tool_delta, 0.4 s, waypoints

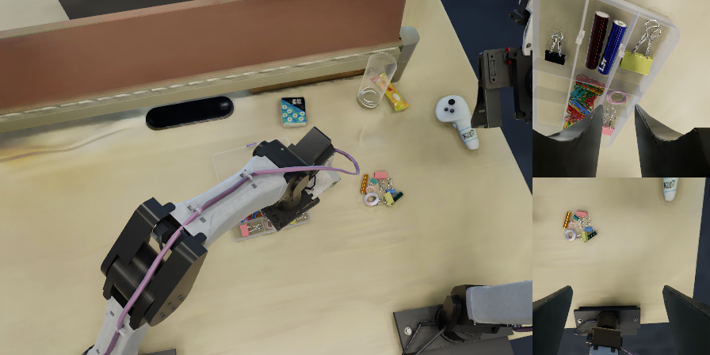R 355 551 328, -6 90 44, 99 0 13, 87. L 15 834 254, 9 99 6, 58 -1 -81, 30. Camera 868, 0 92 38, 100 0 0

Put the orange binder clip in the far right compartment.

R500500500500500500500 L502499490500500501499
